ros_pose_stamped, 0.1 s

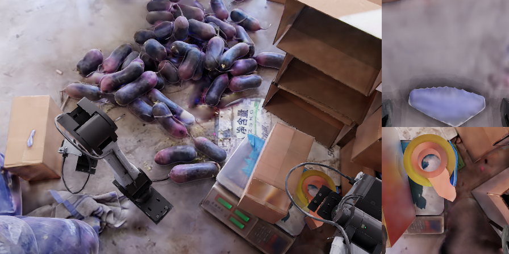R 275 -216 360, 39 3 -92, 8 -100 0, 97. L -34 522 20, -23 29 -93, 80 60 -1, 95. Camera -92 -48 1213, 32 28 -91, 66 -75 0
right_pose: {position: {x: 0.2755, y: -0.2161, z: 0.3601}, orientation: {x: -0.979, y: -0.040, z: -0.201, w: 0.006}}
right_gripper: {position: 0.0974}
left_pose: {position: {x: -0.0344, y: 0.5224, z: 0.0203}, orientation: {x: -0.439, y: -0.879, z: -0.079, w: 0.170}}
left_gripper: {position: 0.0948}

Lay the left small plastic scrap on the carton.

right_pose: {position: {x: 0.2753, y: -0.2161, z: 0.3599}, orientation: {x: -0.979, y: -0.040, z: -0.201, w: 0.006}}
right_gripper: {position: 0.0982}
left_pose: {position: {x: -0.0334, y: 0.5250, z: 0.0193}, orientation: {x: -0.443, y: -0.877, z: -0.080, w: 0.168}}
left_gripper: {position: 0.0956}
